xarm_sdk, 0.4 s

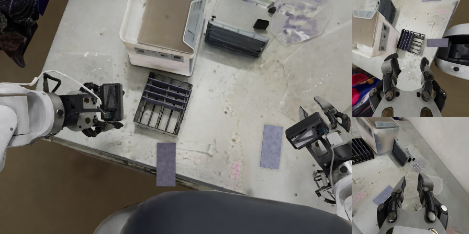R 410 -211 230, 83 40 -38, 55 -70 46, 31. L 355 181 187, 30 -63 -71, -95 -20 -23, 55. Camera 182 29 1099, 19 3 -98, 14 -99 0
right.set_servo_cartesian([409.6, -210.5, 229.6, 129.6, -53.5, 82.1])
right.set_gripper_position(217)
left.set_servo_cartesian([355.4, 181.3, 187.5, -162.3, -41.4, -90.3])
left.set_gripper_position(387)

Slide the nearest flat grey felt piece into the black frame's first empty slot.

right.set_servo_cartesian([387.5, -201.6, 209.1, 117.5, -41.5, 106.2])
right.set_gripper_position(214)
left.set_servo_cartesian([328.7, 137.6, 148.5, -164.5, -31.6, -119.7])
left.set_gripper_position(382)
